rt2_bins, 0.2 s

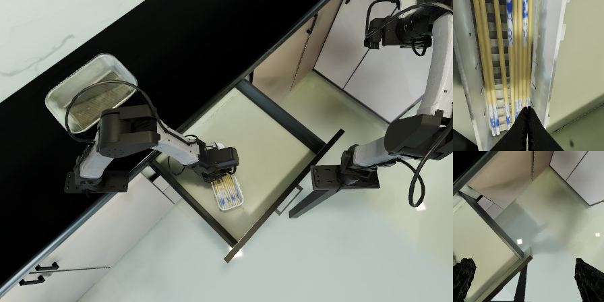R 277 -440 313, 45 2 -90, 0 -100 -3, 94. L 56 -3 -91, 11 -27 -96, 33 -90 29, 3. Camera -242 -26 894, 36 1 -93, -2 -100 -1

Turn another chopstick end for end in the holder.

0 128 128 128 128 128 128 0 128 124 112 124 127 126 255
